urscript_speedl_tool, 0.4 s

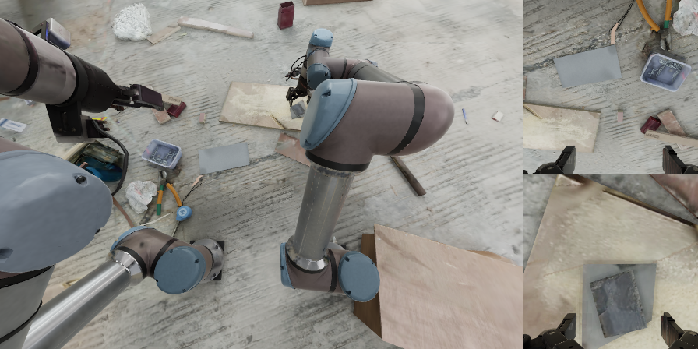R 179 698 629, -7 100 -1, -98 -7 -19, 88. L -284 315 283, 0 88 48, -100 -1 2, 88. Camera 737, -1 94 34, 100 1 0

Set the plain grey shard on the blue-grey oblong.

speedl(in_tool([0.000, -0.001, 0.024, 0.00, 0.00, 0.00]), a=5) # right
rq_move(0) # right
speedl(in_tool([0.000, 0.000, 0.000, 0.00, 0.00, 0.00]), a=5) # left
rq_move(0) # left
